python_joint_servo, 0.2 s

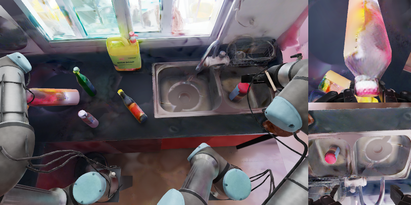R joints 45 -126 111 -94 -70 -41, 373 -360 412, 46 2 -89, 1 100 3, 87. L joints 120 -78 92 -105 -84 -82, 418 722 223, -5 9 -100, -93 -37 1, 43. Camera 38 22 987, 40 1 -92, -2 -100 -2
right.servo_j([0.787, -2.198, 1.937, -1.643, -1.230, -0.711])
right.gripper.move(0.087)
left.servo_j([2.092, -1.357, 1.609, -1.828, -1.473, -1.428])
left.gripper.move(0.043)

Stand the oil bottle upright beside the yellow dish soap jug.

left.servo_j([1.921, -1.453, 1.613, -1.722, -1.261, -1.602])
left.gripper.move(0.004)
